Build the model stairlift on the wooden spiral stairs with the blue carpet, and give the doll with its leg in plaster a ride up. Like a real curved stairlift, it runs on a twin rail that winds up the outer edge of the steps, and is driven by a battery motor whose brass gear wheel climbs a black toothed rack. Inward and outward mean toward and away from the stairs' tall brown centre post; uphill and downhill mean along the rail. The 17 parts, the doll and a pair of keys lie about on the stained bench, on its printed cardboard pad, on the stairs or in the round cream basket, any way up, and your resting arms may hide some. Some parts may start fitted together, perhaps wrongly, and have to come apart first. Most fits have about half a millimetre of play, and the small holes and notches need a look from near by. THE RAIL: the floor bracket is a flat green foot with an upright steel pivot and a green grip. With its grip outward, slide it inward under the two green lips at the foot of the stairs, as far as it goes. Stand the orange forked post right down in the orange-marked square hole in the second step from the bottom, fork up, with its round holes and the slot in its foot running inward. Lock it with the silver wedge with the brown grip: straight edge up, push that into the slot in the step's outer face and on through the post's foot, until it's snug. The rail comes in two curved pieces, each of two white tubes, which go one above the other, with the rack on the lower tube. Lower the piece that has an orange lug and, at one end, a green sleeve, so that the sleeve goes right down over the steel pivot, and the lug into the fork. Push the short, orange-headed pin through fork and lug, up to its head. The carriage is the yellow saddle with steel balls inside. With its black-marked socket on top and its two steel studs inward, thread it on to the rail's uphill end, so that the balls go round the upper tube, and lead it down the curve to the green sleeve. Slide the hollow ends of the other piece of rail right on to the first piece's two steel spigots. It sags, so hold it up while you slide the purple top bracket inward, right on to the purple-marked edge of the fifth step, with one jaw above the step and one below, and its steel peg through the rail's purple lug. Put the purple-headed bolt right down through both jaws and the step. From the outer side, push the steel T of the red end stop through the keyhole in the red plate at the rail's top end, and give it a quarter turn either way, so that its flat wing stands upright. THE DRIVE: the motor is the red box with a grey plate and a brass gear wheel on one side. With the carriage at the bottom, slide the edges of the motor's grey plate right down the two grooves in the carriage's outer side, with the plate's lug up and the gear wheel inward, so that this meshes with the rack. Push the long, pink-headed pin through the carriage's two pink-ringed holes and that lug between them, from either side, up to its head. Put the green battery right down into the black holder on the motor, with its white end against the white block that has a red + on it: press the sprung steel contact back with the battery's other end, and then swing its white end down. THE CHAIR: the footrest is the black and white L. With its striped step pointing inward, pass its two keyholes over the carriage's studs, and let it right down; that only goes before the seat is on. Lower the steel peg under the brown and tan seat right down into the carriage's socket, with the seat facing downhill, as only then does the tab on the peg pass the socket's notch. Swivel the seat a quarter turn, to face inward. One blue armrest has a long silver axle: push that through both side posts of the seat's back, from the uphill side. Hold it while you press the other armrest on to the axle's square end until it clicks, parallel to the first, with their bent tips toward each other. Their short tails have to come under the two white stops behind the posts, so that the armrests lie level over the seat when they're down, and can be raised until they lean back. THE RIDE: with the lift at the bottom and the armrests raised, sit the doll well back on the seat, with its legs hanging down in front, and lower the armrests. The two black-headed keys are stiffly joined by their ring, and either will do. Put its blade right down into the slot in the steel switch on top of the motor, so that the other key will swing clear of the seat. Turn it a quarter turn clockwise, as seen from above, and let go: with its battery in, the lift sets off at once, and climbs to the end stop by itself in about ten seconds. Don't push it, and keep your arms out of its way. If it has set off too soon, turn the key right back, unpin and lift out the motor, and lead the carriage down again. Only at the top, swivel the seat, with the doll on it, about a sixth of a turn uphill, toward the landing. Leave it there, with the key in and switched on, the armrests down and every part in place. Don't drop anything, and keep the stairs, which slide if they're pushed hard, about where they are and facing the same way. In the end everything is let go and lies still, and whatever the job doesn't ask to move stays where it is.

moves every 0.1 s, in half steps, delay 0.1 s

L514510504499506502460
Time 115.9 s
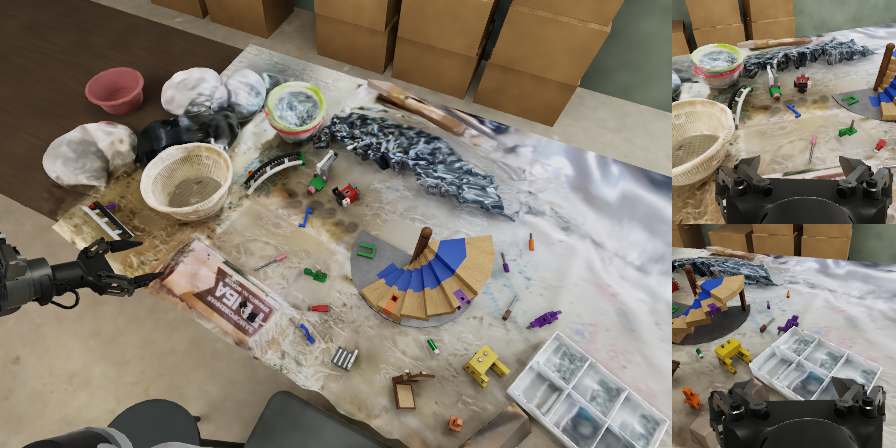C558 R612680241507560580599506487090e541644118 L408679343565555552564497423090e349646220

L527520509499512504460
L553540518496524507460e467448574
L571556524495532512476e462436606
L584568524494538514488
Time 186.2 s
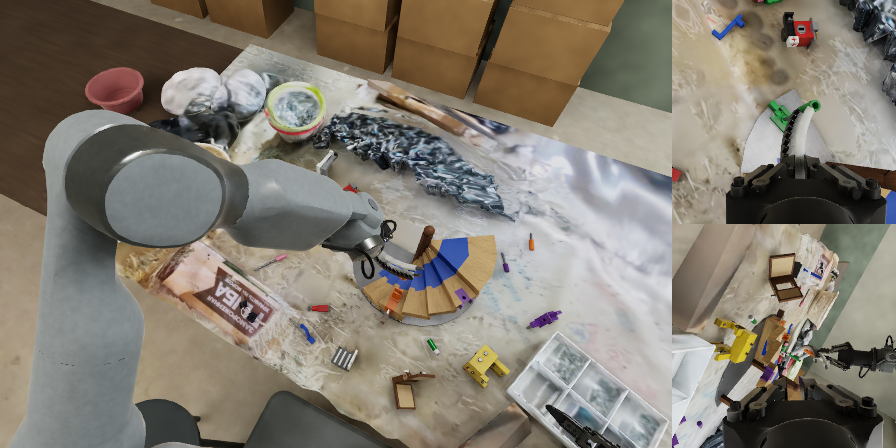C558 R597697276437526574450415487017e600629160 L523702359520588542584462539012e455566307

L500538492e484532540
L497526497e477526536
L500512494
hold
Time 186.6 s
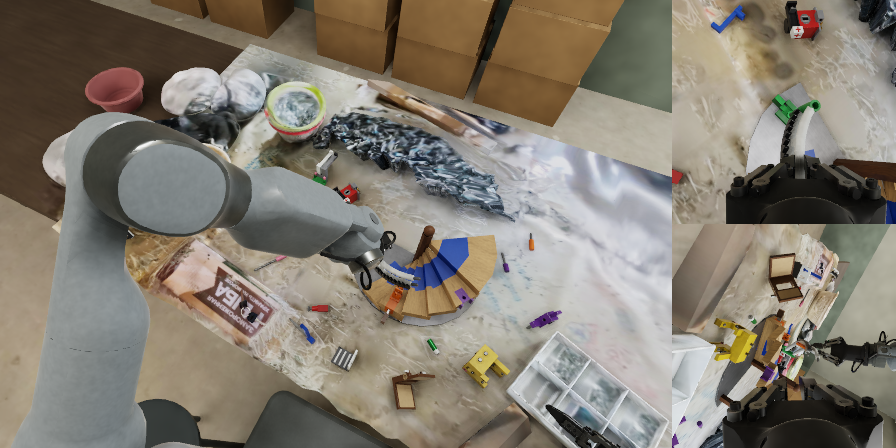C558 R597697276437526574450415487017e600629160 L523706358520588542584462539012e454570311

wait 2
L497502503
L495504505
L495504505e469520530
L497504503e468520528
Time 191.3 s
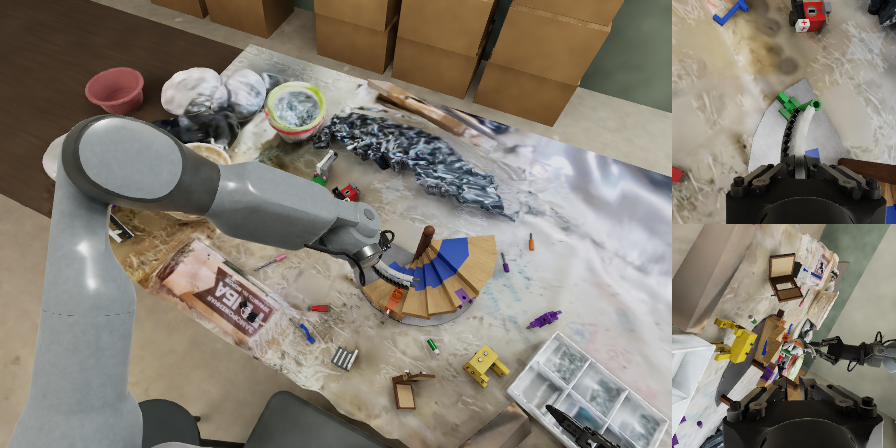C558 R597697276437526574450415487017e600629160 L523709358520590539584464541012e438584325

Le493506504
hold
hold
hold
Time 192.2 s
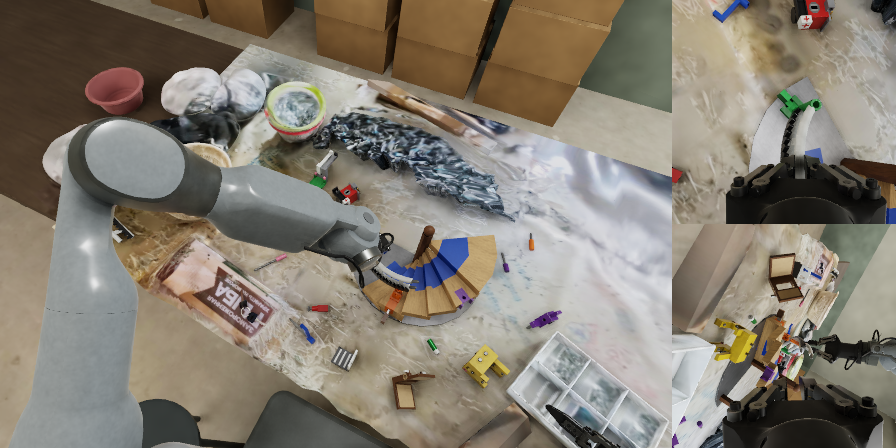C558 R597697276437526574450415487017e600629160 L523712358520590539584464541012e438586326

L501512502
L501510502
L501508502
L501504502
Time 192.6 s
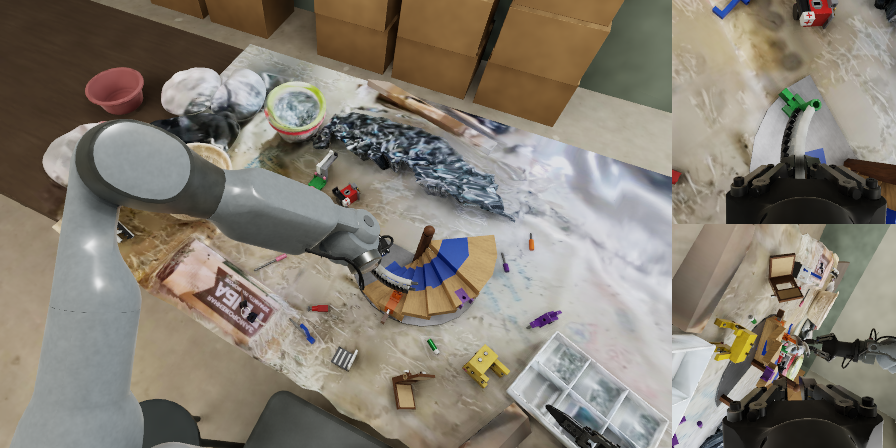C558 R597697276437526574450415487017e600629160 L523714358520590539584464541012e439588327

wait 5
L500504500
L500508500
L500510500
L500506500
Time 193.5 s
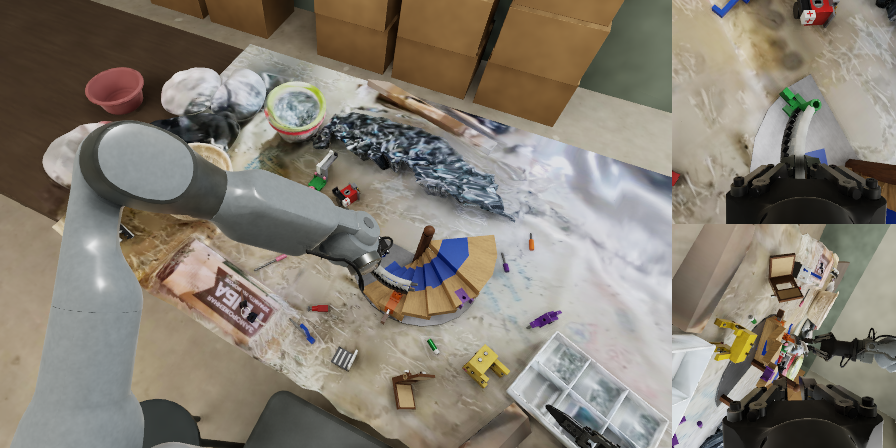C558 R597697276437526574450415487017e600629160 L523716358520590539584464541012e439588327

L500506500
L500508500
L500508500
L500504500
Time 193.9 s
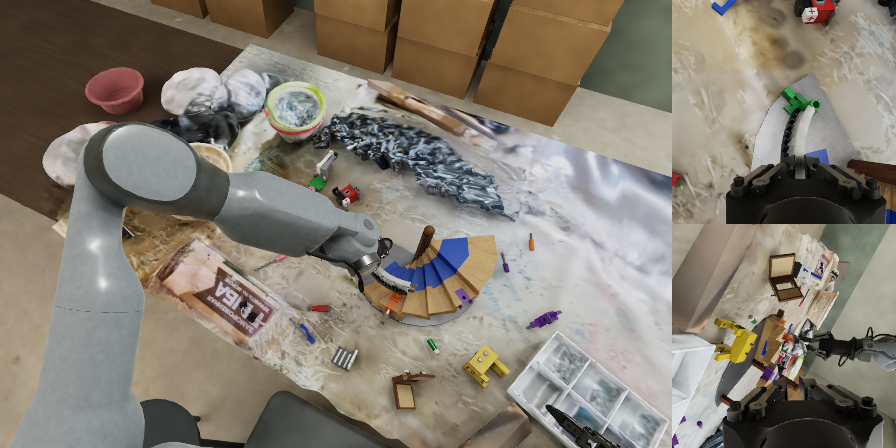C558 R597697276437526574450415487017e600629160 L523717358520590539584464541012e440589328

hold
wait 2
R500500500500500500521 L500502500500500500514
R500500500500500500521 L500502500500500500513
R500500500500500500515 L500502500500500500511
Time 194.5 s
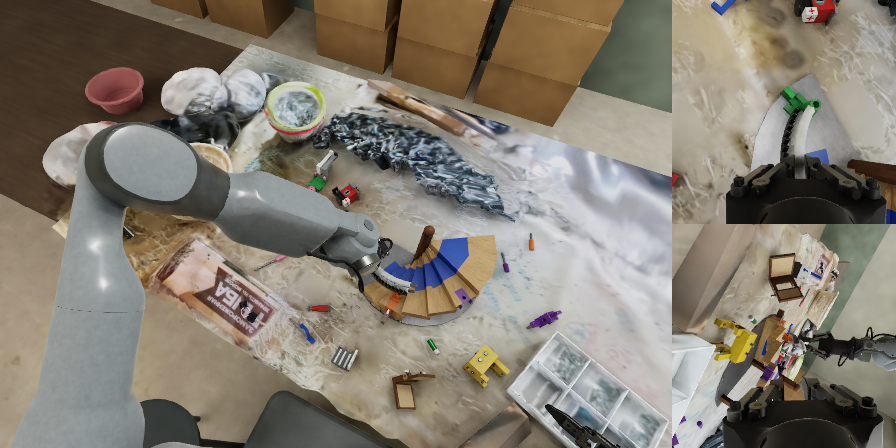C558 R597697276437526574450415487034e600629160 L523717359521590539584463541021e440589328

hold
hold
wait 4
R504502513498506507500 L494484493
R508506527497512513500 L492466488
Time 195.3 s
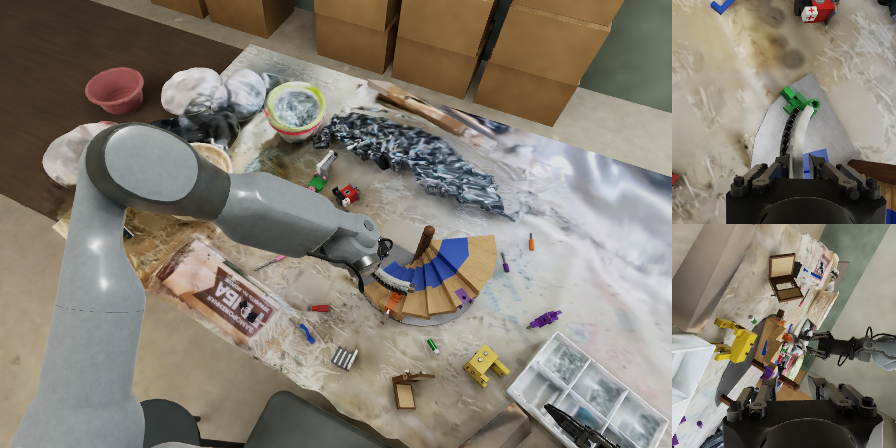C558 R597697277438525574450414487037e601629160 L523717358520590539584463541023e439589328

R512518551494520523500 L487448483499498496500
R518526570492528531500 L486442479496496495500
R517532581491530536500 L471452485490492493500
R516536585488532539500 L465460493482490488500
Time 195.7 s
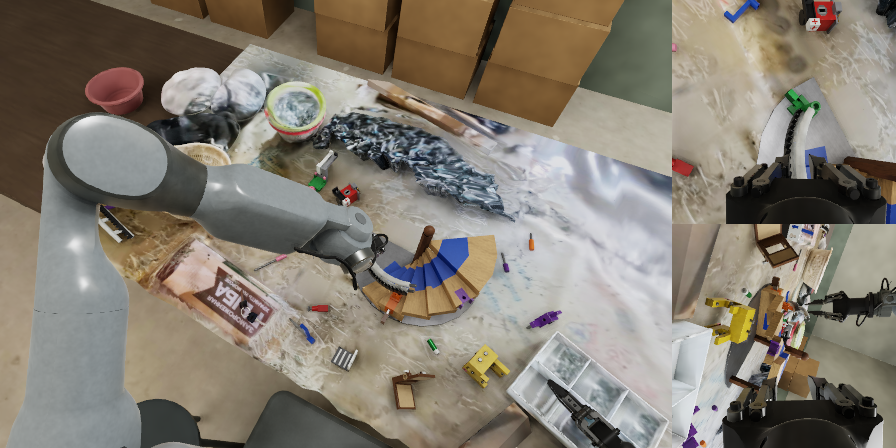C558 R601699288449516584466406497037e604629166 L519708356521590537582463544023e432584325

R514536587488532539500 L447464503474482480500
R512532588489532541500 L436460508468476476500
R510532587487532541500 L426460511465474472500
R510530587487532541500 L428458510465474471500
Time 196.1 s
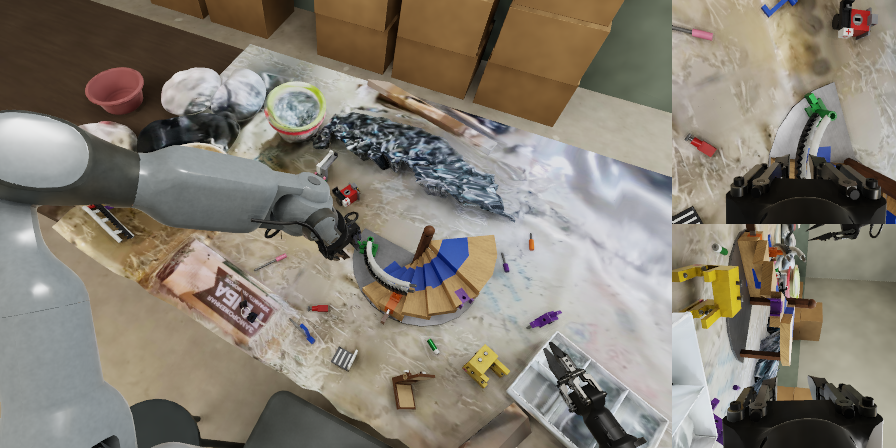C558 R608705308472511595499401511037e608631179 L507699356532592520567463564023e407586323

R510528587485530542500 L426458511465472472500
R510528588485530542500 L427456512467474472500
R513522590485530542500 L427456514467474470500
R510524588483530542500 L426458517466472468500
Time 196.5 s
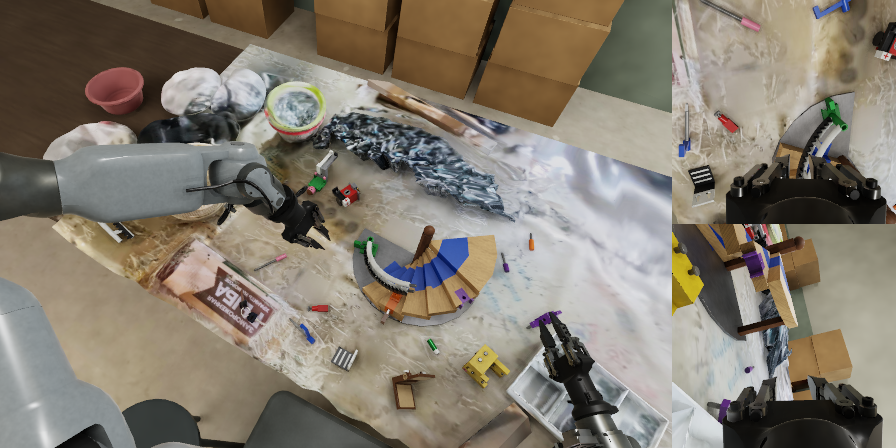C558 R612710323490516598529406518037e610632188 L494691358546588506549469581023e385593317

R514522587483530542500 L426458517468474467500
R510520588483530544500 L425458515470474469500e418554446
R514520585481530545500 L428460516470474469500e428556445
R514520585482530547500 L429460514470476467500
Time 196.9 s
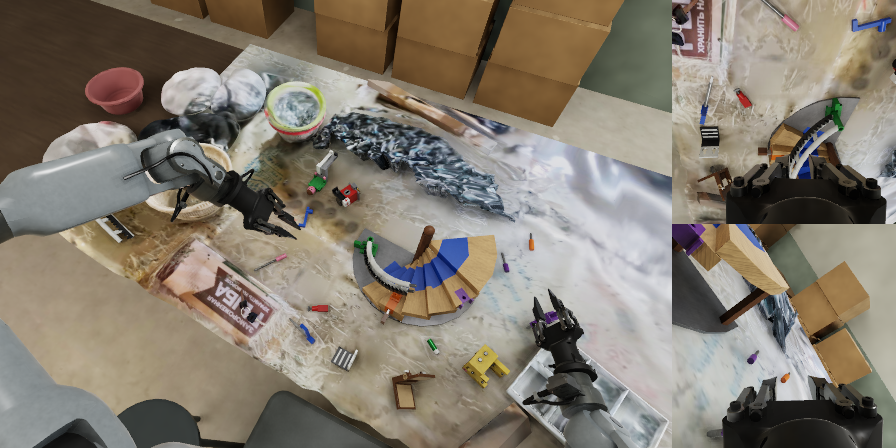C558 R617716339507529595561423519037e611634200 L479682360565576496527482594023e367605307

R518516586484530546500 L437466514473478472500
R516516585482530547500 L447470513479482477500
R520516584483530549500 L465476510487488483500
R518512584483530549500 L476486509491492490500
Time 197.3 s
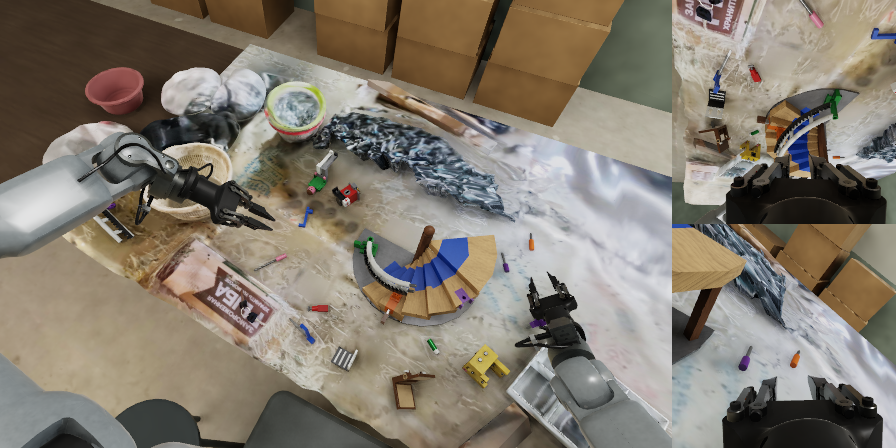C558 R622722356516549586590457508037e610636216 L466676363579561494511496599023e357616298

R521514581483534549500 L491490505496496495500
R517512581485534550500e475524588 L497494503
R512510571488530545500e473526580
R512512559490528538500
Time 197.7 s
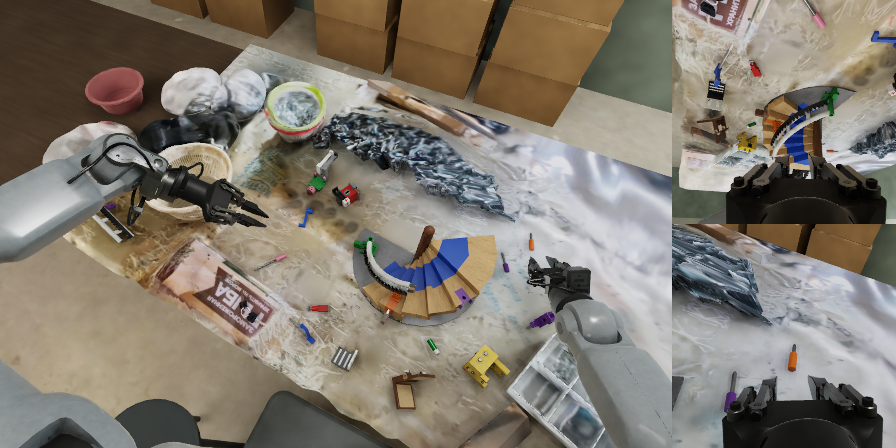C558 R627725368515564575599487491037e607638229 L465675363580559494509498600023e355618296

R506508544493518527500
R500504531497512518500
R501502516498506507500
R498502507
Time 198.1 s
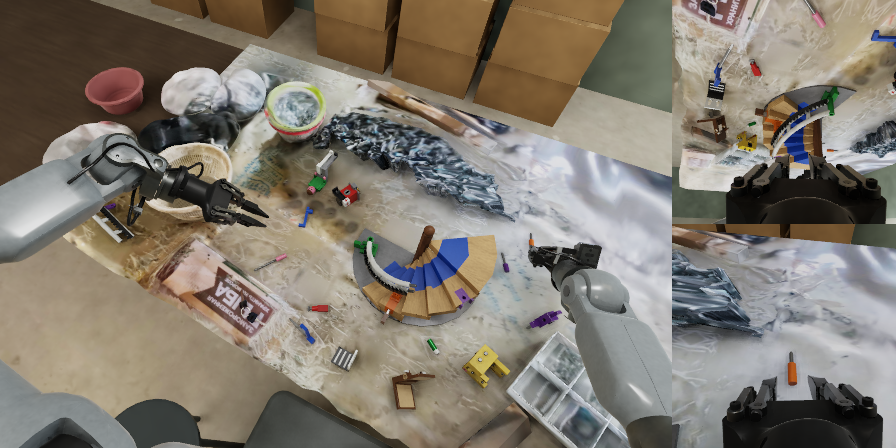C558 R629726375513570570598504479037e603641239 L465674363580559494509498600023e355618296

hold
hold
hold
R503514510
R507528519
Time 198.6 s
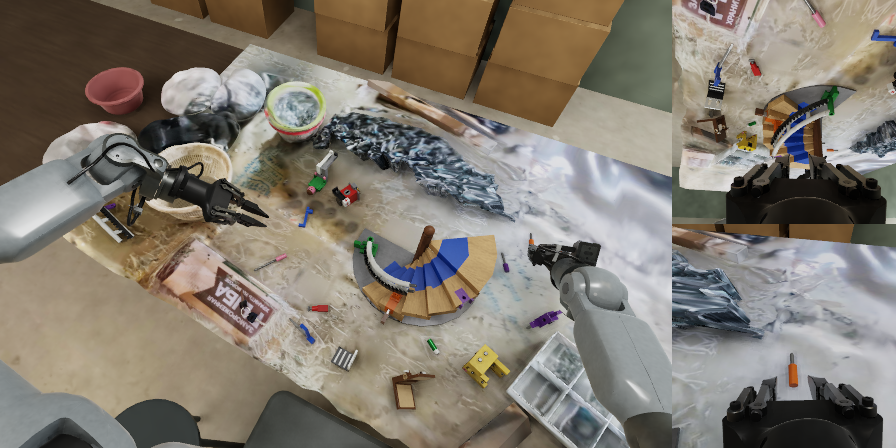C558 R629727376513570570598504478037e602641241 L465674363580559494509498600023e355618296

R508538527
R504542530
R502536529
R500528523
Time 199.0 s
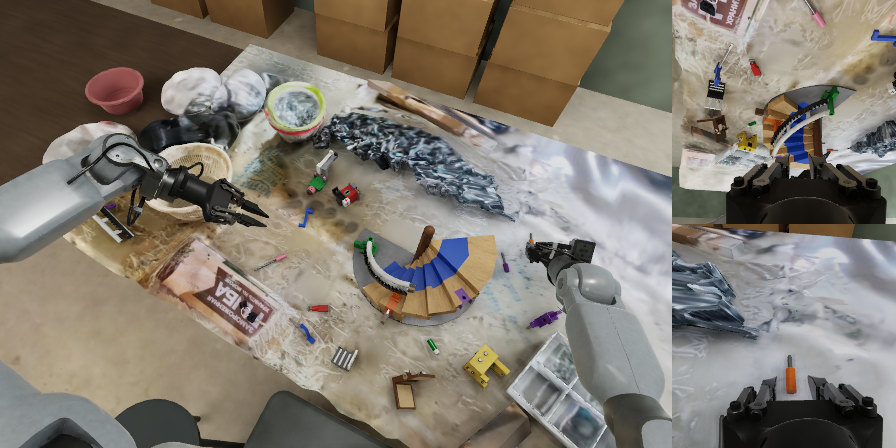C558 R631734382513570570598504478037e597645248 L465674363580559494509498600023e355618296

R499514513
R499506504
hold
hold
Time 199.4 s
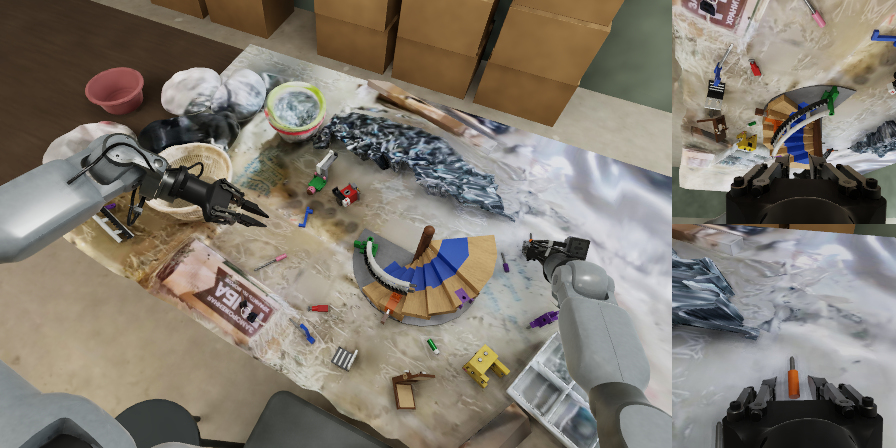C558 R631735383513570570598504478037e595647251 L465674363580559494509498600023e355618296

hold
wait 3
R500500500498500501463
R500500500498500501463
R501500502500500500474
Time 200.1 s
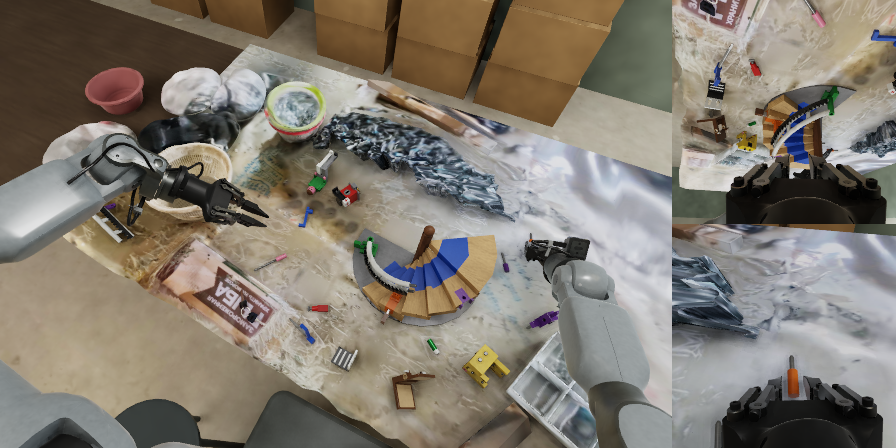C558 R631736383513571570598504478019e595647251 L465674363580559494509498600023e355618296

R499500502500500500489
R500500500500500500489
R499500498500500500489
hold
hold
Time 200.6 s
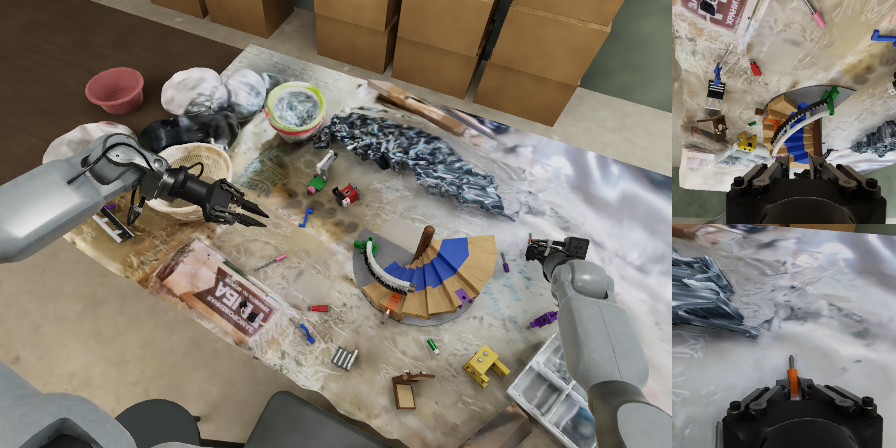C558 R630736383512571570598504479011e595647251 L465674363580559494509498600023e355618296

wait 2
R500480500
R500462500
R498440501
R498430499503500503490
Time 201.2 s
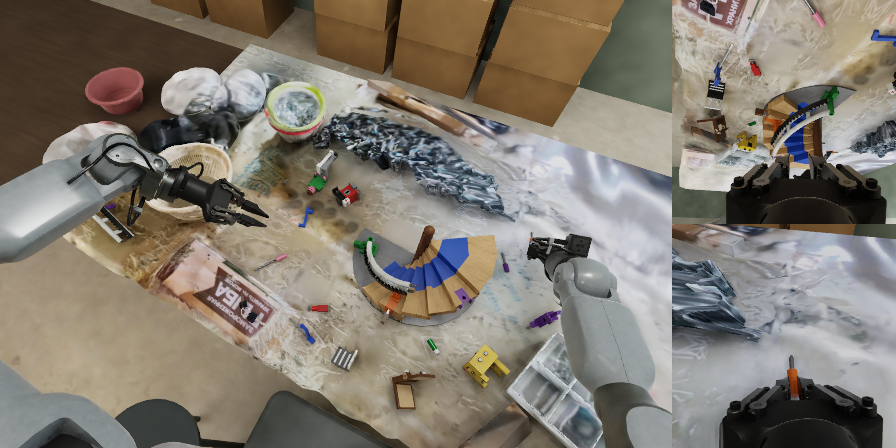C558 R630732383513571569598503479011e596645249 L465674363580559494509498600023e355618296

R477430486505500505490
R465436471508502506490
R438434451511502509490
R428426437515506510490
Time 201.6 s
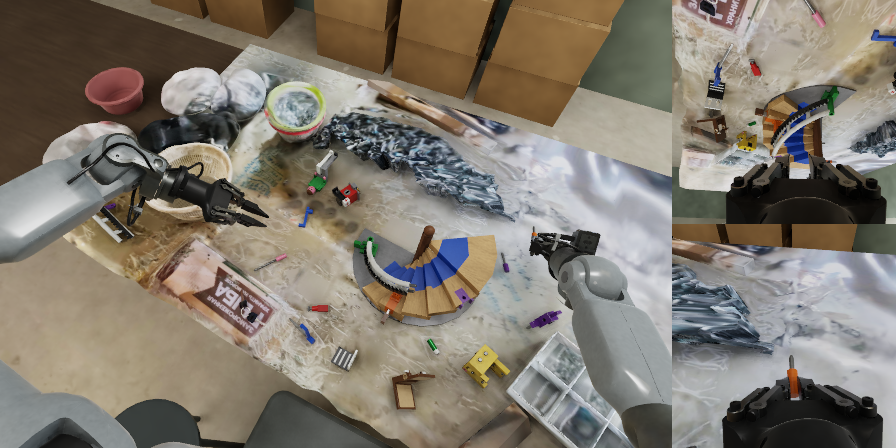C558 R624720379511569572597507478011e603639240 L465674363580559494509498600023e355618296

R418422430516506512490
R415424426514506513490e530474400
R415426426513506511490e522476409
R411432428513506509490
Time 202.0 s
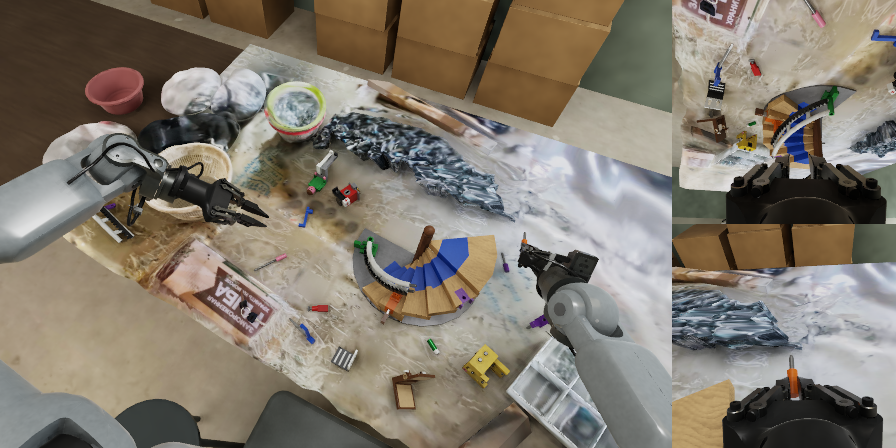C558 R607704364511561578595518473011e610635219 L465674363580559494509498600023e355618296

R402446426512508511490
R396452427510508512490
R389474425508508512490
R386486428508508512490
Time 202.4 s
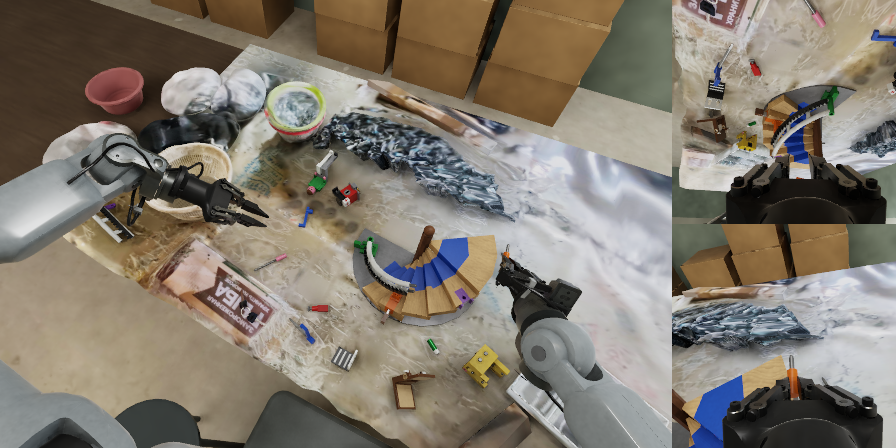C558 R588695349512556582591527468011e611634207 L465674363580559494509498600023e355618296

R380508428504508515490
R378518430502508516490
R378534435499508517490
R374542438497506518490
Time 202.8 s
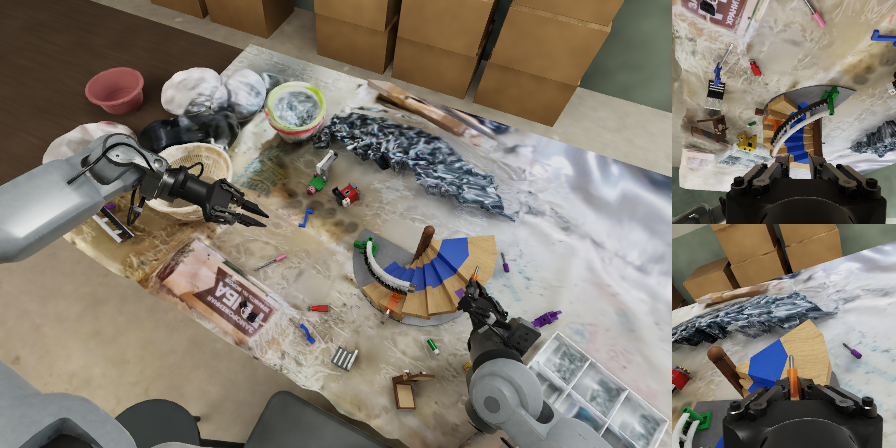C558 R569696337514555583585536462011e611637205 L465674363580559494509498600023e355618296

R373550447497504518490
R372554451497502519490
R374564465495502520490
R375568475493502521490
